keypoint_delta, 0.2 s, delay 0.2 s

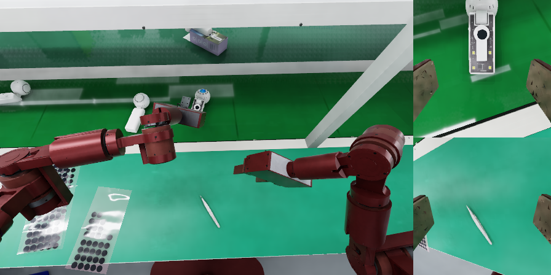R 119 529 185, -49 84 22, 85 52 -10, 74. L -60 553 413, 17 77 62, 96 0 -27, 67. Base. Head 0 60. Camera 675, 0 87 50, 100 0 0

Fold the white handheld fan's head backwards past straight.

done
